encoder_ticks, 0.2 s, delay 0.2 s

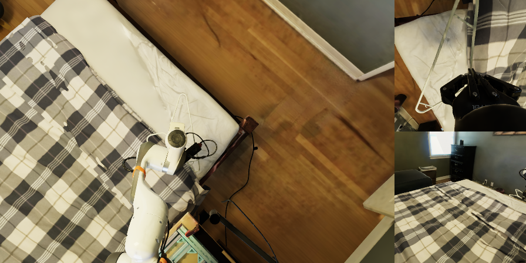R joints -46 37 -8 -97 14 129 -57, 409 -515 205, 4 13 -99, 10 99 13, 6. Camera 315 -581 1445, 5 -5 -100, -70 -71 0
1519,2472,1958,943,2212,3517,1397,6

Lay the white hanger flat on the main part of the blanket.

1639,2319,1979,668,2190,3669,1459,0
